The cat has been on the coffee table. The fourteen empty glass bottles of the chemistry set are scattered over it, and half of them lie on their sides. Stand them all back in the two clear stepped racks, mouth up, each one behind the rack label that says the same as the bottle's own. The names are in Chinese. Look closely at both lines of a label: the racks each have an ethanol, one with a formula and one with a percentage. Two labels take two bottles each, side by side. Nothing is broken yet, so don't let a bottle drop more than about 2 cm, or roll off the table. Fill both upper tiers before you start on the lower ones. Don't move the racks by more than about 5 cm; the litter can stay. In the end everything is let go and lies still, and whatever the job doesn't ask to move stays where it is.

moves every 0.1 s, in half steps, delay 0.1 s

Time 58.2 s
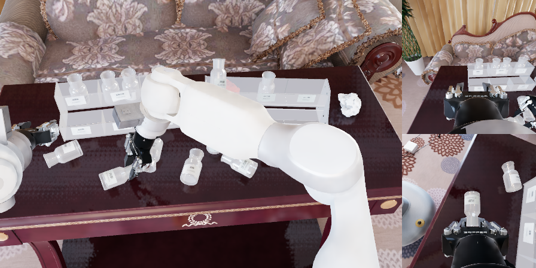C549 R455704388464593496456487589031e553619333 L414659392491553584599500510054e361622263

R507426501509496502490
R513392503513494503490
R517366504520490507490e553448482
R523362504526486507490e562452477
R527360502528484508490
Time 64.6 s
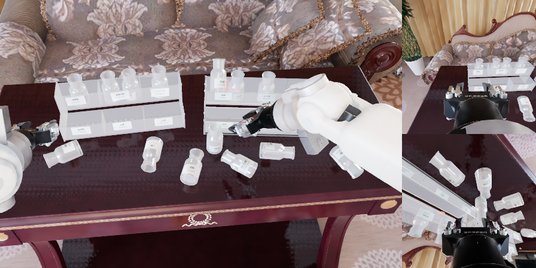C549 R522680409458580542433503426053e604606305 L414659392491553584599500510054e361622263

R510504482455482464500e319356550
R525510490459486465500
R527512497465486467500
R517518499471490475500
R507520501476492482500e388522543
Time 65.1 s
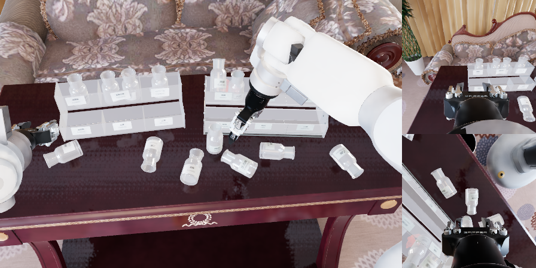C549 R522683402478598501446489417053e569588317 L414659392491553584599500510054e361622263

R506518502486496488500e425516525
R508514509498500493500
R505506504
R503504500
hold
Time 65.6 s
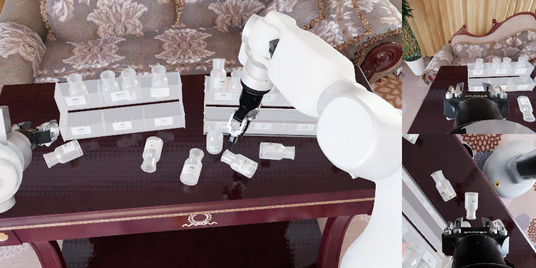C549 R523686402483598495447486416053e558591322 L414659392491553584599500510054e361622263

hold
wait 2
R498516499
R494532498
R488556492
R485568490
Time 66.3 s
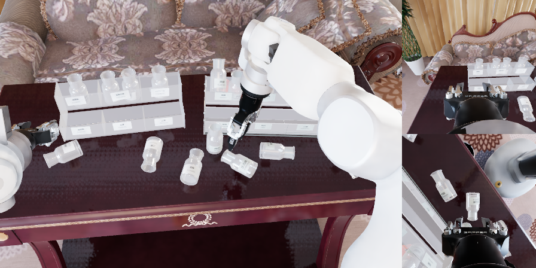C549 R522692402483599496447488416053e558592323 L414659392491553584599500510054e361622263

R489566488e488522514
R489558491e484518512
R497538495
R497524495
R498510499498498499460
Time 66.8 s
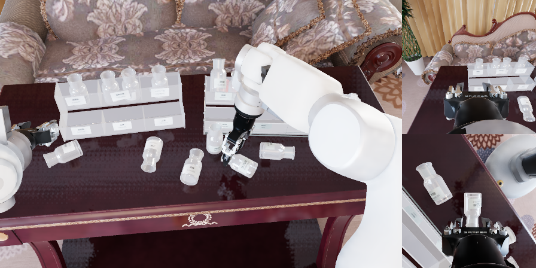C549 R520704401483598495446487417053e557596325 L414659392491553584599500510054e361622263

R497506497498498499460
R499500502500500500460
R500500503500500500470
R500500503500500500470
R500500503501500498470
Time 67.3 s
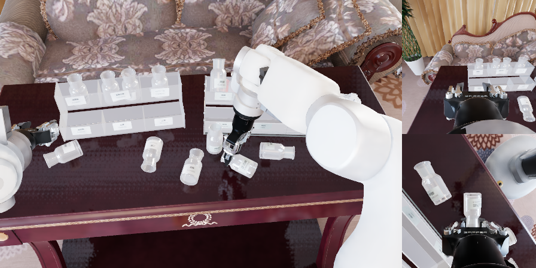C549 R520705401483598494447486416031e557597325 L414659392491553584599500510054e361622263

hold
R500482500
R500466500
R512432513515506507490
R522408524528512514490
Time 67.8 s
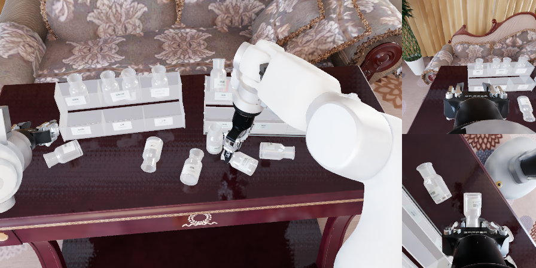C549 R521699402482598498446489417031e561592321 L414659392491553584599500510054e361622263

R533396529540518521490
R532402530549520526490e604424405
R546412529553524530490e613446397
R562424535557526529490
R570440542559528535490
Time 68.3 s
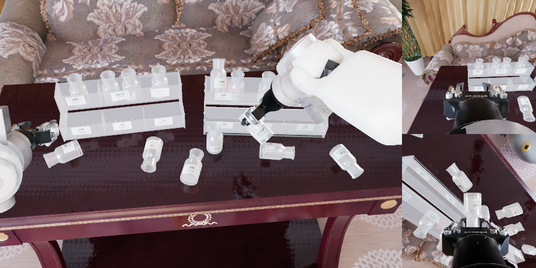C549 R534673415466580549429512431031e587581302 L414659392491553584599500510054e361622263

R569448546561528537490
R580460551558530534490
R585466558555532534490
R591474566551536533490e559586506
R594476568549538532490e535586527
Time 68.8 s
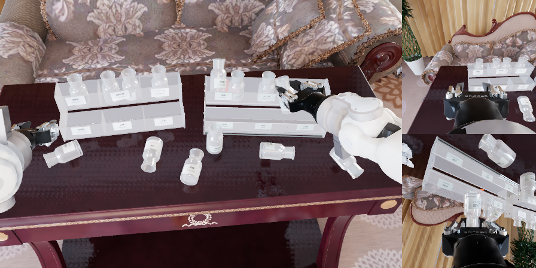C549 R556660432470528591408516465031e610594293 L414659392491553584599500510054e361622263

R586468569548538531490
R583470569545540528490
R552484553531530522490
R525502538519520514490e494568540
R512502523510510506490e510562516
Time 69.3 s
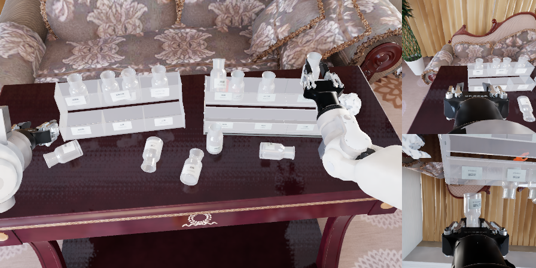C549 R572653446496491599400503497031e611610303 L414659392491553584599500510054e361622263

R509506514505504504490
R508498507
R502496504e504510498
R499494502e505508497
R504498501
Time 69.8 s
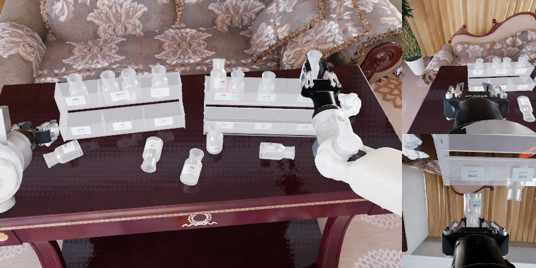C549 R573654448498489599400501498031e612617304 L414659392491553584599500510054e361622263

R504498501
hold
hold
hold
hold
hold
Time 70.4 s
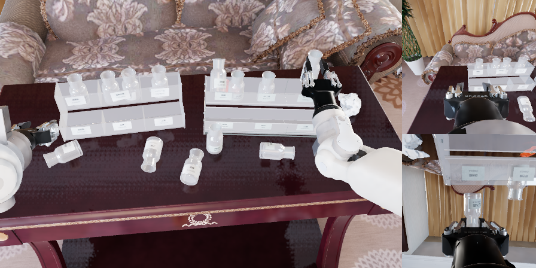C549 R574654448498489599400501498031e612618304 L414659392491553584599500510054e361622263

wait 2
R500506503
R500512503499500502490
R499526502e510534498
R496534502e511546499
R503550500
R500556500
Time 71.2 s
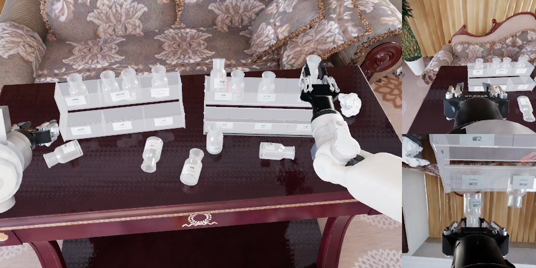C549 R574661448498489599400500499031e613625305 L414659392491553584599500510054e361622263

R499552502e503548503
R499550502e507556498
R506538500
R501526498
R497510500500500500517
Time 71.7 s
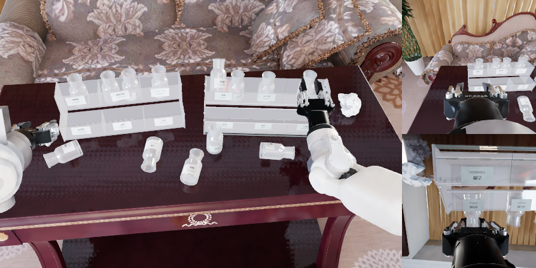C549 R574672448499490599400500499031e614634305 L414659392491553584599500510054e361622263

R496504502500498500517e509530489
R497502500500498500514e510530488
R506506500500502503505
hold
R496500499
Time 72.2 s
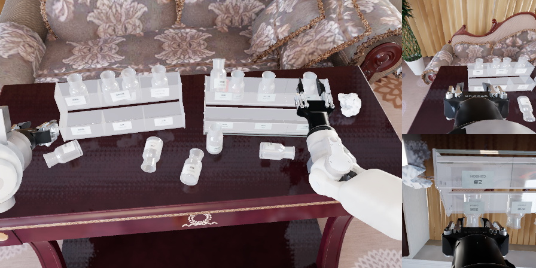C549 R574673448499489599400500499046e615637304 L414659392491553584599500510054e361622263

hold
hold
R497486479497500500500
R497472458
R482462453487500499500
R466468454477502499500e530480457
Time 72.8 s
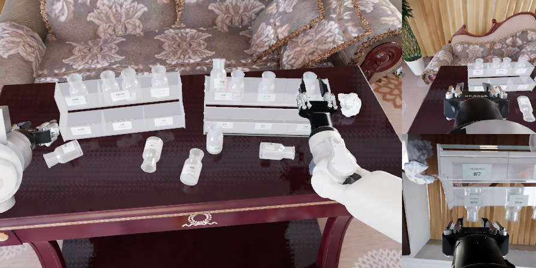C549 R574670442500495600400501500046e617634302 L414659392491553584599500510054e361622263

R425462477477504499500e501486496
R395472499476504500500
R369470505472502499508
R372464501467504498508
R371458499467504498505
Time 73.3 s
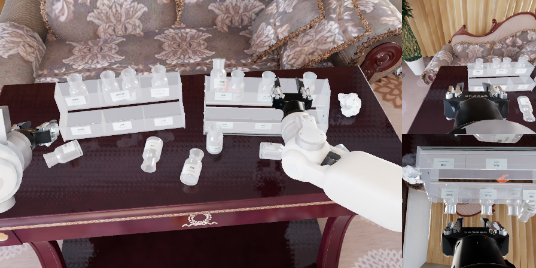C549 R551665440507523597400503506052e610627307 L414659392491553584599500510054e361622263

R372458501467504498500e418468570
R378460503464504498500e404470571
R378460503463506500500
R393464508464508498500
R403470514464508498500
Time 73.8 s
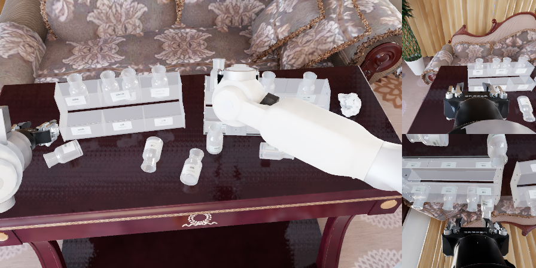C549 R519658439511555582401508508053e587618323 L414659392491553584599500510054e361622263

R446484519474506499500
R476492524484504500500
R501506520493504499500
R501506514
R502508504e491486498
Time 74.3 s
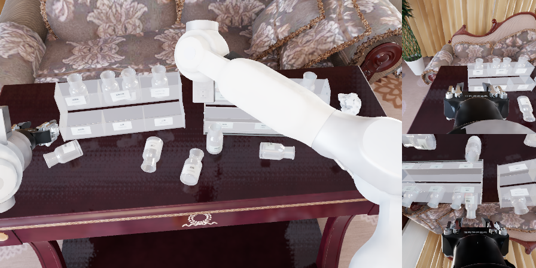C549 R511657443514566574401510510053e570613329 L414659392491553584599500510054e361622263

R502504501e493484496
R502496501
hold
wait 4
R502510513497502500500
R505522525
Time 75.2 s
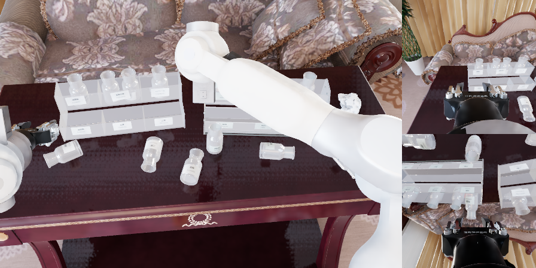C549 R511657444514566574401510510053e569613329 L414659392491553584599500510054e361622263

R510540540
R515552550496500499500
R515550547
R516542543
R512530526
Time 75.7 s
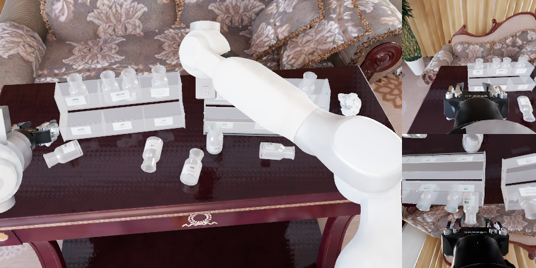C549 R512667455514567572401510510053e563617332 L414659392491553584599500510054e361622263

R509520514
R505508507500500500460
R502506504500500500460
R502506501500500500460e496492499
R503506500498500499470e496492499
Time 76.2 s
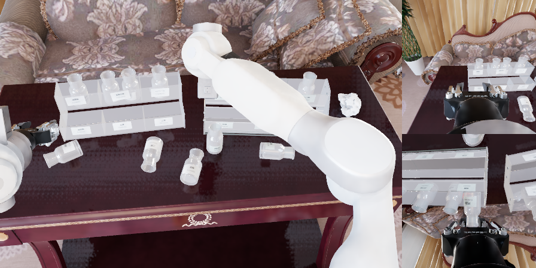C549 R513669457514567572401510510031e561618333 L414659392491553584599500510054e361622263

R501504498498500499470
R501504498498500499470
R501504498
R501504498
R501504498
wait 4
R500494500504500501490
R500486500510498501490
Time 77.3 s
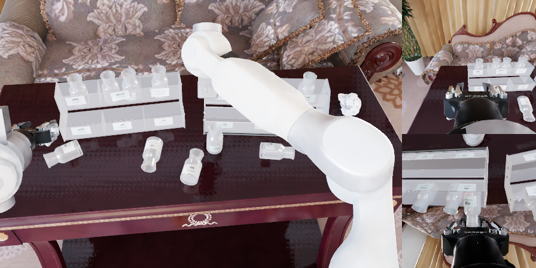C549 R513669457514567573401510510031e563618332 L414659392491553584599500510054e361622263

R498470496527494502490
R494456492541492504490
R487454478550488504490
R479454469553484503490
R479466463550484504490
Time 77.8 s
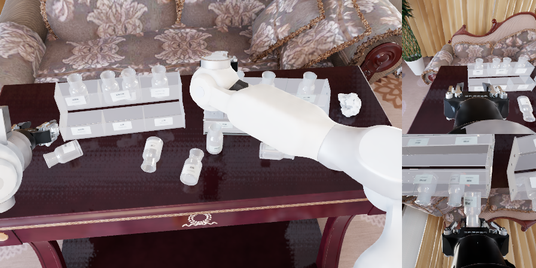C549 R514660455508536593400505507031e576619329 L414659392491553584599500510054e361622263

R482472466550486506490
R485480474541488504490e531538492
R492488482533492502490
R495486493523494504490
R494490498513496503490
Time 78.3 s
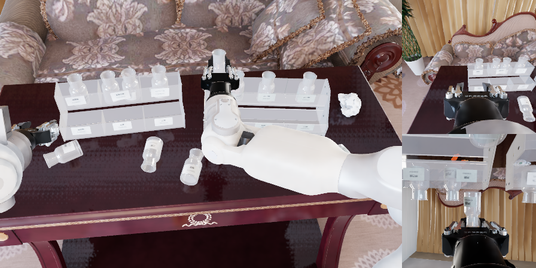C549 R512657450499503600400502499031e585626326 L414659392491553584599500510054e361622263

R497486500509498502490
R497484500
R497484500
R497482500
R497482500
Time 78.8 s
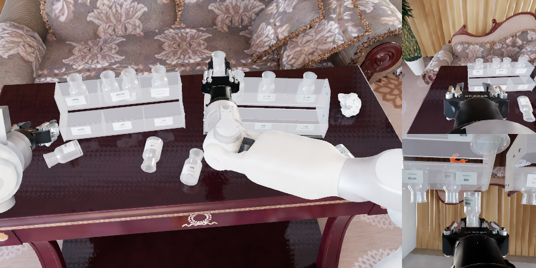C549 R512657449499501600400502499031e585627327 L414659392491553584599500510054e361622263

R497486500
R497490500
R497494500
R499496502
hold
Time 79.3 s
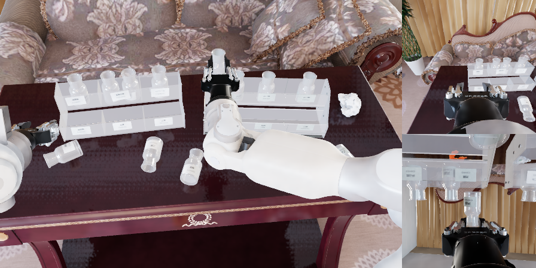C549 R512655450498500600400501498031e585627327 L414659392491553584599500510054e361622263

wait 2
R501504496507500501490
R501508493514500502490
R501538496508500499490
R501550498
R504554501
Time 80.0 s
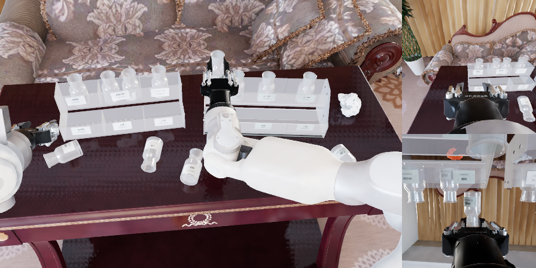C549 R512658449498492600400500498031e584632327 L414659392491553584599500510054e361622263

R503556500e499546502
R503558500e500552500
R506556500
R506538502
R502528501
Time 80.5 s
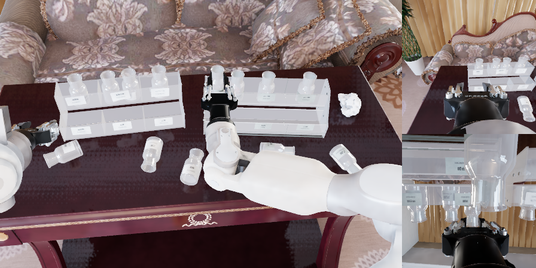C549 R512670449498492600400500498031e584640328 L414659392491553584599500510054e361622263

R500518500498502499516e503526497
R500514500498502499516e505526497
R503508500499500502514
R506508500497500500505
R504508498
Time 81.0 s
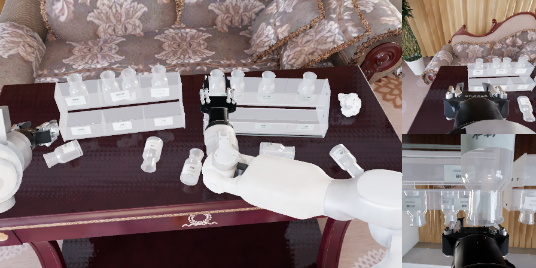C549 R512671449498492600400500498046e584643327 L414659392491553584599500510054e361622263

R498508499
R500504500
R500504500
hold
hold
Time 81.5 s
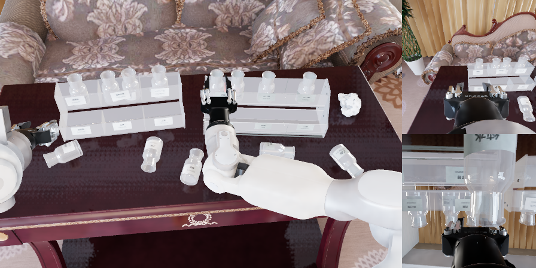C549 R512672449498493600400501498046e586642326 L414659392491553584599500510054e361622263

R501486477
R501470456
R500468436493492499500
R497478424487486497500
R506508405481482497508e583486447
R506540386477478496508e589498437
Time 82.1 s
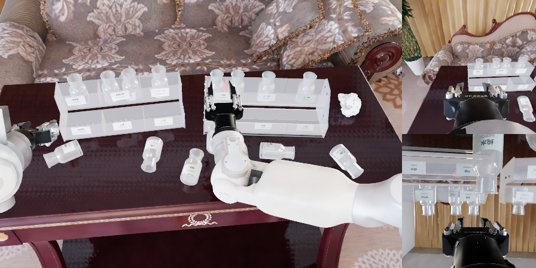C549 R513668433491502600400502491048e598637319 L414659392491553584599500510054e361622263

R512552370471478496505
R509548362470474495500
R507536373473472495500
R508538387473474495500e571496408
R501524438481484497500e540504445
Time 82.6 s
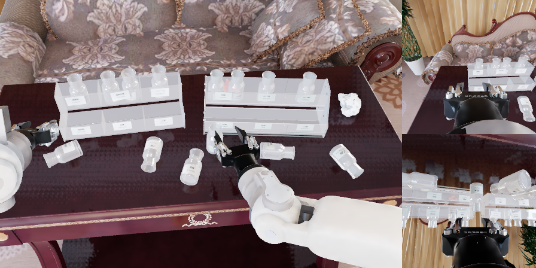C549 R517681401470529591405502468052e617634301 L414659392491553584599500510054e361622263

R497512482490492499500
R495506503496496499500
R501504511
R499500510
R500500506
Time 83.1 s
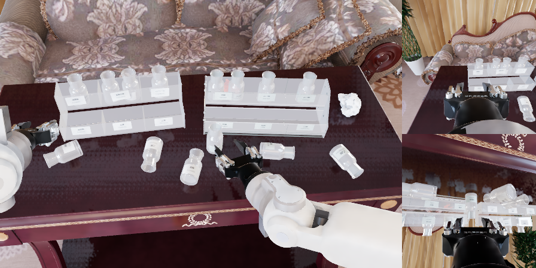C549 R516684400467534588407501464052e620635297 L414659392491553584599500510054e361622263

hold
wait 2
R494504516
R488510529
R482518548
R482524561
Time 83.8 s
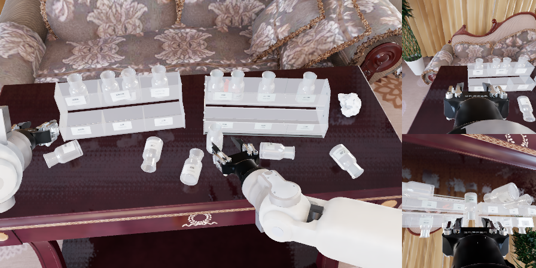C549 R513686405466534588407501464052e617636301 L414659392491553584599500510054e361622263

R483522559
R487518552
R491512535e484516518
R497508521e493514508
R501504511499500502460
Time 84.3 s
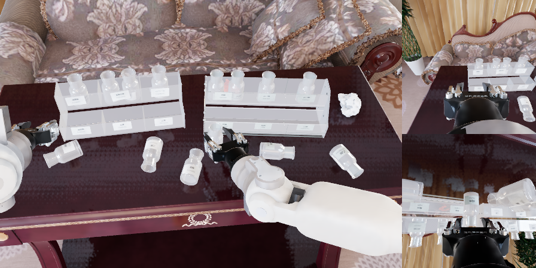C549 R510690415467534588407501465052e612638308 L414659392491553584599500510054e361622263

R500500506500498500460
R500500503500500500460
R503500503500500500470
R502500501500500500470
R503500500500500500470
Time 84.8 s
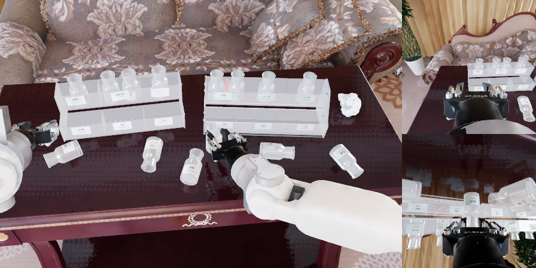C549 R509690416466534588407500464031e611639308 L414659392491553584599500510054e361622263

hold
R503486500
R503472500
R510448504501504498490
R519432506503508500490
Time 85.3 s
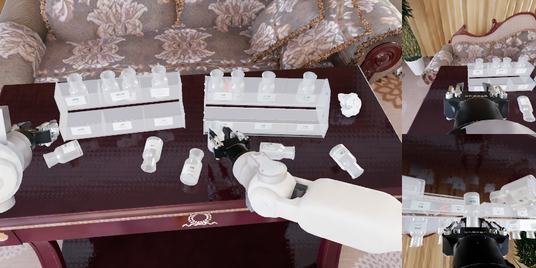C549 R512687416468535588406501465031e613637307 L414659392491553584599500510054e361622263

R546434514502514501490
R574446519502520501490
R595450524502526501490
R604452527500526500490e523504470
R598454527503526500490e517508478
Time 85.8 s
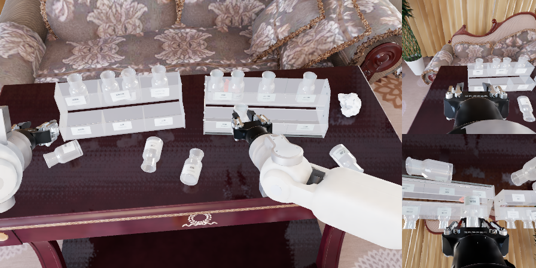C549 R531673421485535592401501483031e616634303 L414659392491553584599500510054e361622263

R591462529503526503490
R553482525502518501490
R530490526503510500490
R507498519
R504502514
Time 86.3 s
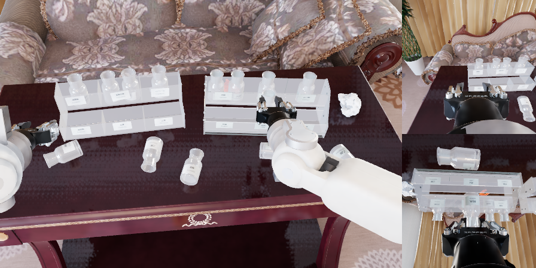C549 R545669427498534594400501498031e618634301 L414659392491553584599500510054e361622263

R499502507
hold
hold
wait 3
R501500511
R502502523
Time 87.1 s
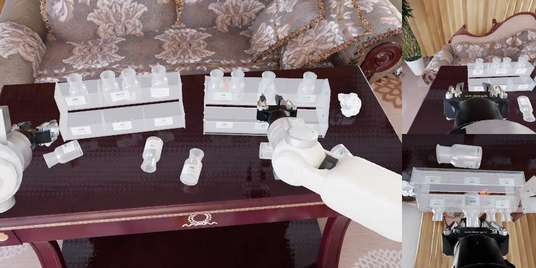C549 R544670429498533594400501497031e617634302 L414659392491553584599500510054e361622263

R504508530
R504514532
R503524524
R504528514
R502542504
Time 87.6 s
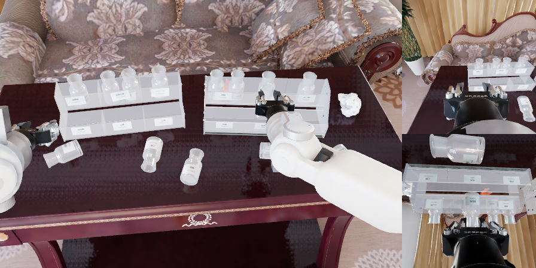C549 R545674435498533594400501497031e614636305 L414659392491553584599500510054e361622263

R502550501
R501556498
R501554498
R501540498
R501528498e497520500
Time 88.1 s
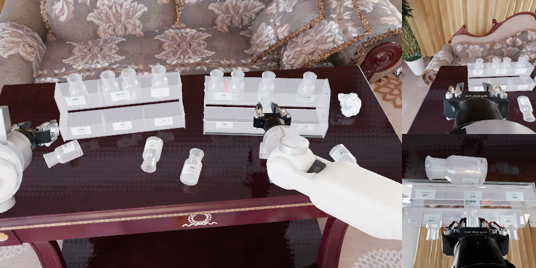C549 R545686435498533594400501497031e613640306 L414659392491553584599500510054e361622263

R500512500500502500516e499516502
R500506500499502502516
R499500502499500502514
R502500501500500500505
hold
